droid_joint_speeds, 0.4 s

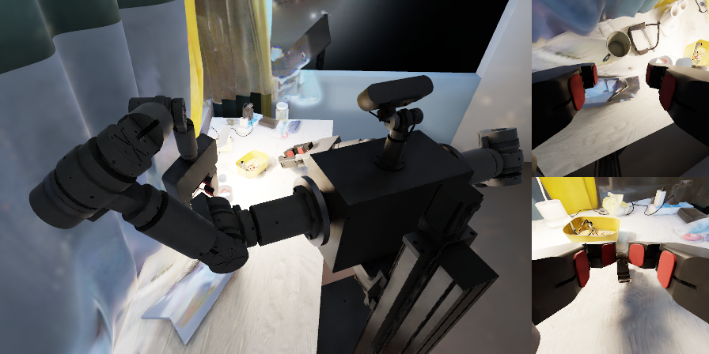R joints 143 -74 14 85 17 -39 -135, 670 -21 57, 67 54 -51, 62 -78 -1, 3. L joints 91 -58 -90 -111 37 -54 125, 324 421 221, 31 -2 -95, 60 -78 21, 106. Camera -431 449 981, 71 -25 -66, -33 -94 0

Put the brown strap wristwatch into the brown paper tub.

[0.22, -0.08, 0.00, 0.08, 0.18, -0.22, 0.00, 1.00, 0.00, 0.00, 0.00, 0.00, 0.00, 0.00, 0.00, 0.00]
